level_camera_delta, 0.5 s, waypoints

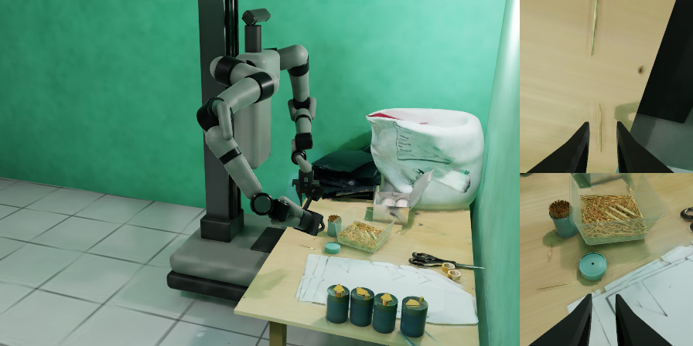R 184 710 1462, 58 52 63, 73 0 -68, 19. L 174 803 1848, -1 99 -11, -100 0 10, 22. Base. Camera 848, 0 34 94, 100 0 0

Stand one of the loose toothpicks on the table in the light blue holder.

R500500500500500500501 L502525509501500500501
